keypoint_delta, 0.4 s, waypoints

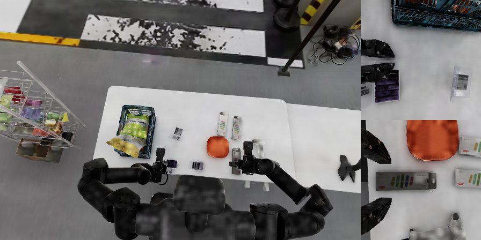R 374 1382 257, 2 98 17, 99 0 -12, 72. L -99 1437 284, 6 91 42, 99 0 -14, 11. Camera 1457, 1 93 37, 100 -1 0

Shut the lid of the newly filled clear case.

R500500500495500501504500500 L499479500505499499496499500
